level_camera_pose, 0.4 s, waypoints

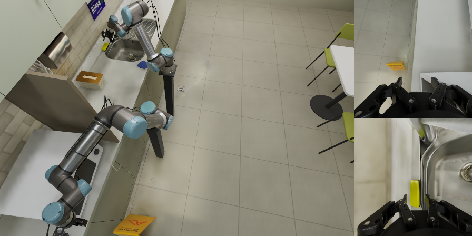R -751 1211 1614, -52 85 10, 83 53 -16, 58. L -552 1088 -45, -17 97 -15, -98 -16 12, 88. Camera 1293, 0 87 49, 100 0 0
R312803654448585510583553484058 L362772239483597485402484512088

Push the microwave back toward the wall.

L363775239483597485402484512088
